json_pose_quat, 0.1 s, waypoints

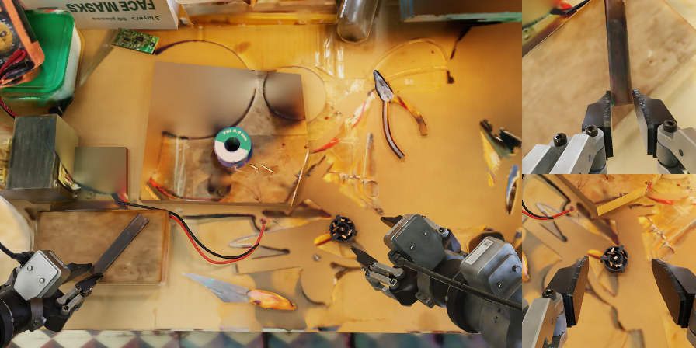R 451 -102 113, 46 45 -77, 70 -71 1, 52. L 414 269 39, 40 -32 -86, -63 -78 0, 17. Camera 320 -16 845, 28 6 -96, 1 -100 -6
{"right": {"position": [0.451, -0.102, 0.113], "rotation": [0.127, -0.869, -0.359, -0.315], "gripper": 0.052}, "left": {"position": [0.414, 0.269, 0.039], "rotation": [0.087, 0.910, -0.320, 0.248], "gripper": 0.017}}

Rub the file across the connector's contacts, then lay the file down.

{"right": {"position": [0.447, -0.104, 0.114], "rotation": [0.101, -0.855, -0.386, -0.331], "gripper": 0.053}, "left": {"position": [0.407, 0.268, 0.057], "rotation": [0.086, 0.909, -0.327, 0.245], "gripper": 0.000}}
